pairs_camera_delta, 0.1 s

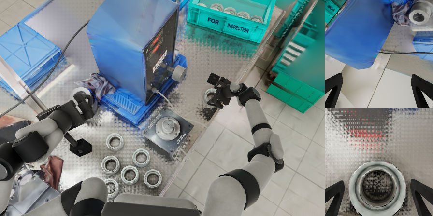R 230 -58 1238, -51 14 85, 43 -81 39, 88. L -239 -8 747, 9 -42 90, -88 38 27, 89. Camera 1115, 1 -44 -90

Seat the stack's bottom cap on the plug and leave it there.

R: position x=-1 y=+4 z=+8 rotation rx=-0.4 ry=+0.2 rz=+0.4 grip=-39
